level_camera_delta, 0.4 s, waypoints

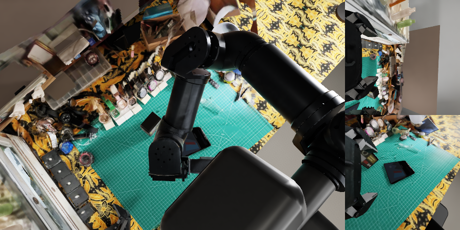R 9 967 75, 8 93 35, -4 36 -93, 107. L -203 772 -106, -56 28 78, 81 -1 58, 107. Camera 1048, 0 98 20, 100 0 0

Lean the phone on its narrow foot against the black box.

R534509522476468465499
